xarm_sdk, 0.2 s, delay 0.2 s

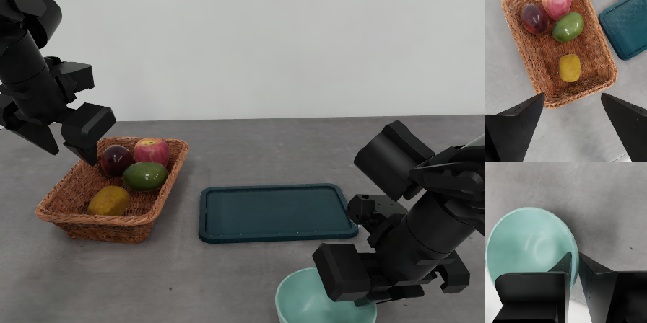R 187 -142 46, 26 30 -92, 26 -94 -23, 5. L 381 250 162, 28 -16 -95, -50 -86 0, 73. Camera -210 29 458, 88 -5 -47, -5 -100 0
right.set_servo_cartesian([186.8, -142.3, 46.3, -166.0, -18.8, 10.9])
right.set_gripper_position(46)
left.set_servo_cartesian([380.8, 250.3, 161.8, 179.9, -18.8, -30.2])
left.set_gripper_position(720)

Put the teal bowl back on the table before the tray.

right.set_servo_cartesian([184.2, -144.6, 49.5, -166.2, -18.5, 11.0])
right.set_gripper_position(391)
left.set_servo_cartesian([380.6, 250.3, 161.6, 179.9, -18.8, -30.2])
left.set_gripper_position(721)
